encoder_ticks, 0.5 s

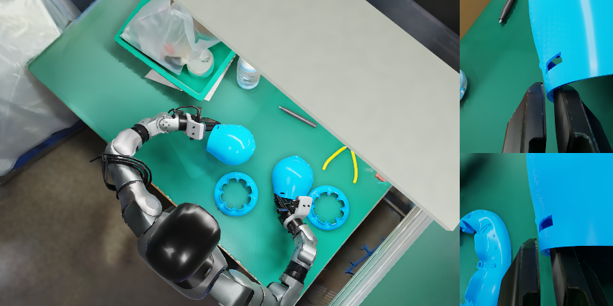R joints -24 -43 11 7 53 46 43, 267 -119 30, 36 78 -51, 45 -63 -64, 7. L joints -49 71 -77 31 -46 -46 -22, 325 174 64, 59 -70 -40, -79 -41 -45, 6. Camera 153 -15 1171, 11 9 -99, 62 -79 0
1772,1564,2172,2129,2649,2571,2538,7,1495,2861,1166,2404,1520,1527,1792,6

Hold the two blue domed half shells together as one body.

1790,1534,2092,2066,2773,2639,2583,0,1644,2707,1251,2289,1200,1448,1683,0
